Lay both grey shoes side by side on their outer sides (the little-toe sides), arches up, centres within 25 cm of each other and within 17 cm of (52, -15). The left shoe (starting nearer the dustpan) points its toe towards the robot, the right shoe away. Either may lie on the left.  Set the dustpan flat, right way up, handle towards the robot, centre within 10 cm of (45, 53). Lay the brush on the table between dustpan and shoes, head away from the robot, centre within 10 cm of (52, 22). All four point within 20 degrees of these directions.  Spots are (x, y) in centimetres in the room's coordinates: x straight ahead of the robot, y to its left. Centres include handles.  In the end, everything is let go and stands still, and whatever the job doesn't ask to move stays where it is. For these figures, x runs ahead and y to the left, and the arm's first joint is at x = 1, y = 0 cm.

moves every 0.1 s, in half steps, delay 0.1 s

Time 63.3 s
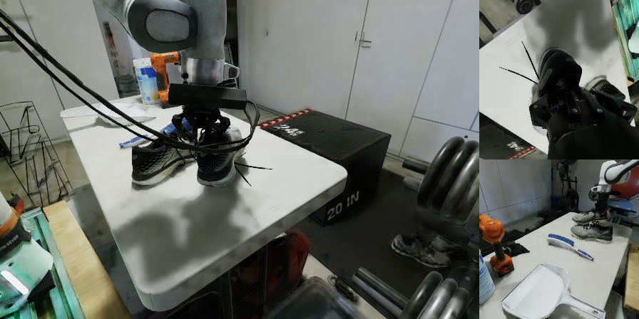C531 R473576383488599499401488491012e383461336

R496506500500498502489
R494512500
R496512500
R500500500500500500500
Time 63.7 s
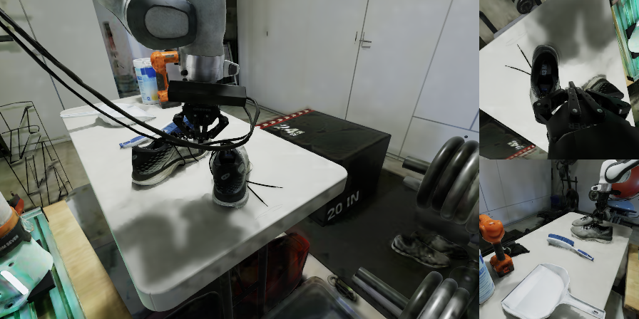C531 R473576383488599499401488491000e382461336

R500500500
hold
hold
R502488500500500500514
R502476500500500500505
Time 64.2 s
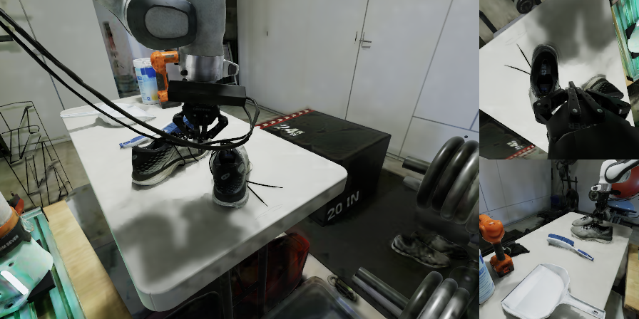C531 R473576383488599499401488491002e382461335

R516456500500496500521
R530440502500494500512
R546434502500490500535
R558438502500486500526
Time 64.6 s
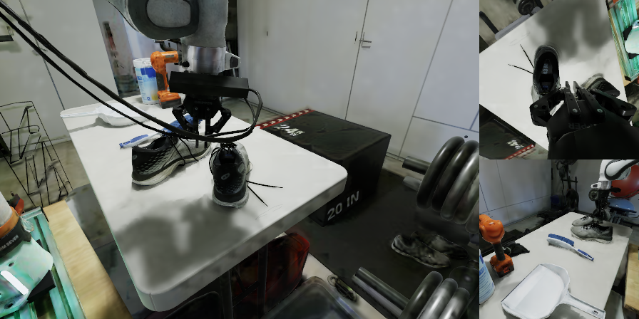C531 R475569383488599499401488490025e382461335

R560460502500484500527
R560482500500484502518
R544500502500488502510
R530508504500492504500
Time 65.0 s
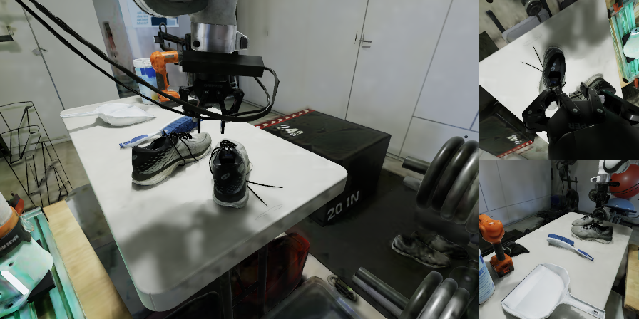C531 R482563383489599498402489484052e384461337

R520508506500494504500
R514506506502494504500
R510502506504496502500
R510502506504496502500
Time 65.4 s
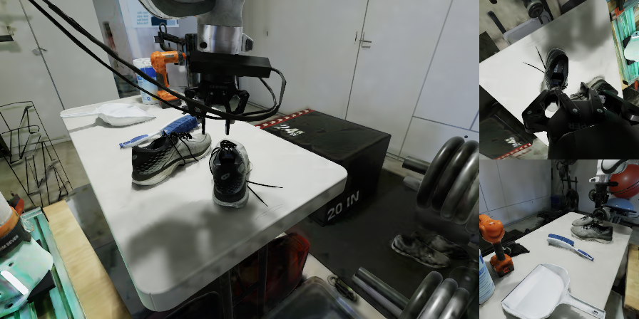C531 R483564383489599496402488483052e386462339

R508502506
R506502504
R504502504
hold
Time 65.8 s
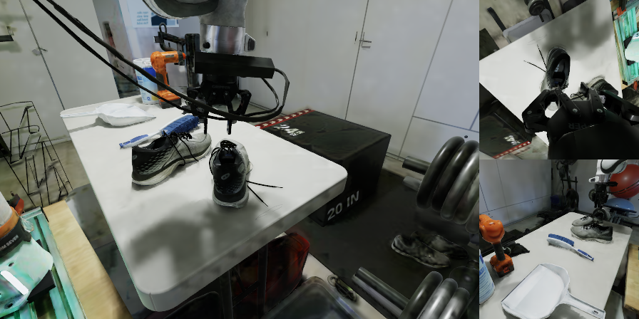C531 R484564383488599498402488482052e386462340

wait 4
R496510496
R496520492
R492550482
R490578474
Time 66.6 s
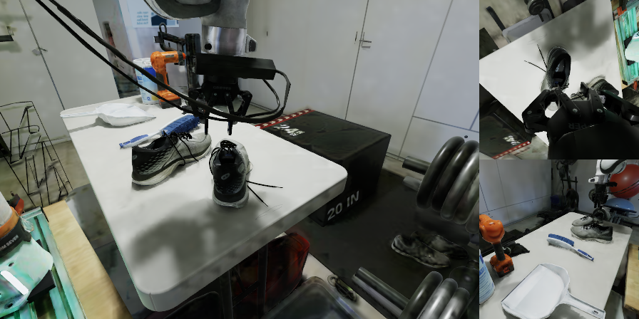C531 R484566383487599497403487482052e387462341

R490600472
R490612474
R490606482
R492596488
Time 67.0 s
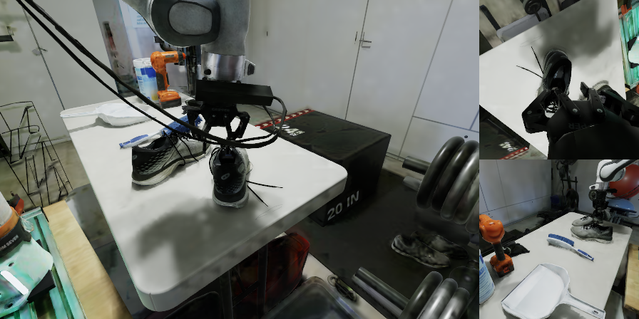C531 R482579379486599497403485482052e390463343

R494576494
R496560496
R498540498
R500528498502498494500
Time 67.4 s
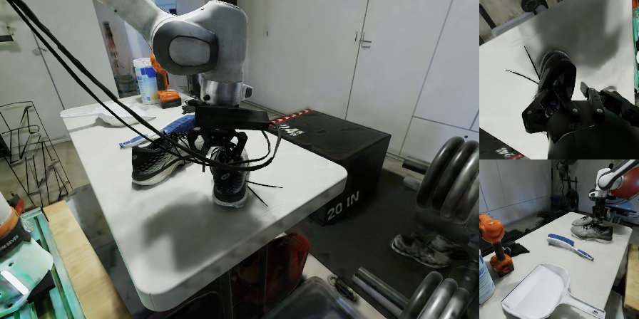C531 R481589379486599496403485482052e392464346

R500518500504498494500
R500514500504498494500
R500512500504500496500
R500512500
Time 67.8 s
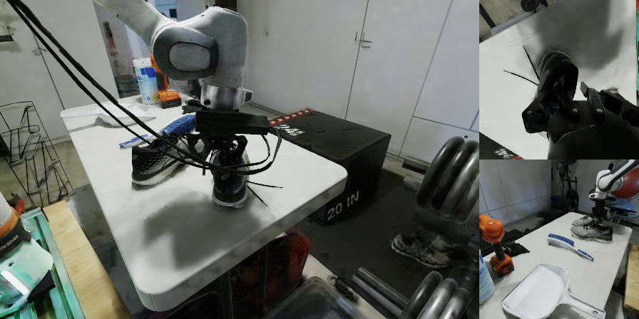C531 R481590378486599496403485482052e393464346

R500512500
R500514500
R500514500502500494460
R500512500502500494460
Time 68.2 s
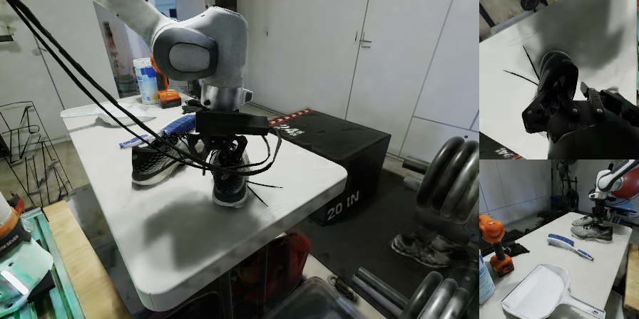C531 R481590379486599497403486482050e393464346

R498514500502500496460
R494512500500500498460
R498506500500500498469
R496504502500498498478
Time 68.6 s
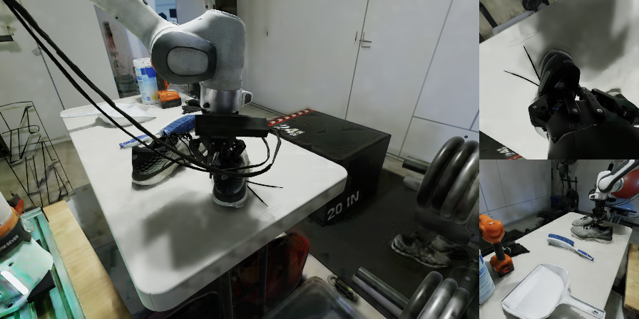C531 R481591378487599498403487482020e393464346

R496502502500500498480
R496502500500500498480
R496502500500500498480
R496502500
R496502502
R496502502
R496502500
R496502500
R496502500
R496502500
R496502500
R496502500
R496502502
R496502500
R496502500
R496502500
R496502500
R496496500
R496488500
R496468500
R496448500
R496428500
R496408498
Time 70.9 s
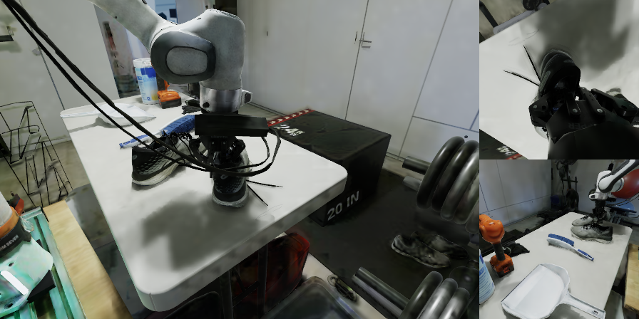C531 R481590379488599498403488481020e392463345

R498410496
R500418494
R500438492
R500454492
